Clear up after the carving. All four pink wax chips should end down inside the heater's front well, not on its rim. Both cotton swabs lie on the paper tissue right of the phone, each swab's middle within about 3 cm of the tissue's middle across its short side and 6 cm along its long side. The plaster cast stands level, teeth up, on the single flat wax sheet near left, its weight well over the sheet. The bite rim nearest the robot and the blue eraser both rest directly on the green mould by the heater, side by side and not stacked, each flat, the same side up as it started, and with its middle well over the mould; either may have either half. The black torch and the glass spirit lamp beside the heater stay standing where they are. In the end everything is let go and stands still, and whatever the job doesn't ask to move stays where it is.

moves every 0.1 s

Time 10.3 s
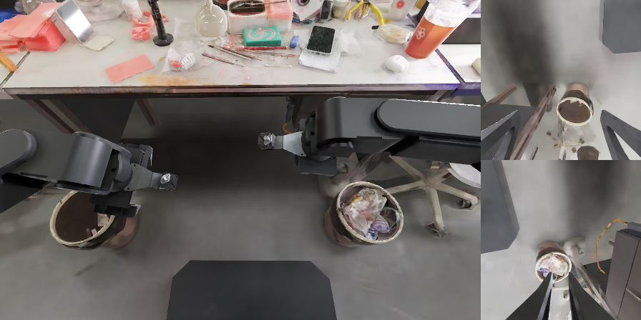C560 R531604310499597525511475596017e610547288 L445605298500597525485525404085e374555254

R500473500e497467488 L501469502e510463489
R500475500e497469488 L501472502e510466489
R500471500e497466487 L501469502e510462488
R500474500e497469487 L501472503e510465489
R500477500e497472487 L501475503e510468488
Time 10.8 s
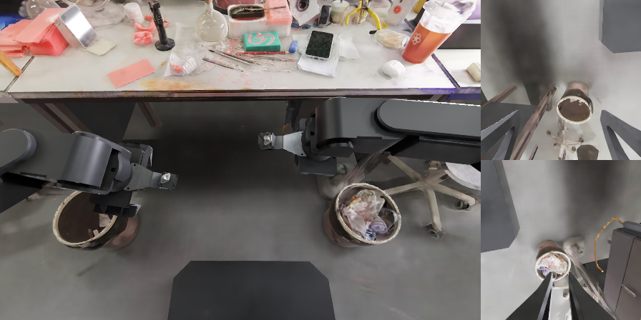C558 R539600313499597525509475596017e618543293 L452601300500597525487524404085e383551255

R500473500e497468487 L501471502e510464488
R500476500e497470488 L501474502e510467489
R500473500e497466488 L501469503e510463489
R500475499e497470487 L501472502e510466489
R500471500e497466487 L501469502e510462488
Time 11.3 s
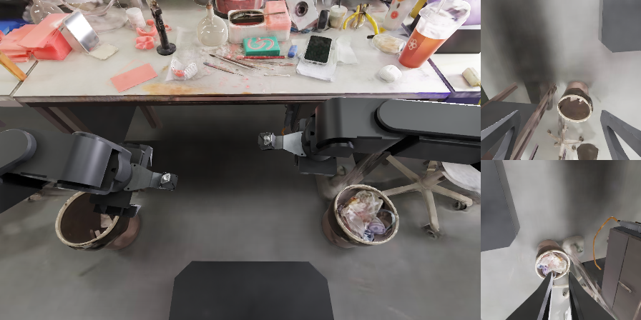C559 R533608312499597525511475596017e612551290 L447609300500597525485524404085e376559256

R500474500e497469487 L501472503e510465489
R500478500e497472487 L501475503e510468488
R500473500e497468487 L501471503e510464488
R500476499e497470488 L501473502e510467489
R500472500e497466488 L501469502e510463489
